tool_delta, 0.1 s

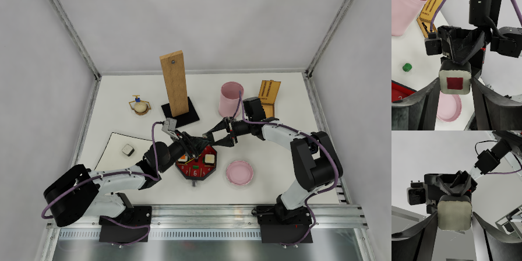R 37 766 403, -96 24 -11, 25 66 -71, 42. L 5 757 390, 74 0 68, 47 -72 -51, 41. Camera 970, -3 87 49, 100 3 0

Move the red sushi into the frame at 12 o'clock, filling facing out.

R500500500500500500458 L500500500500500500459
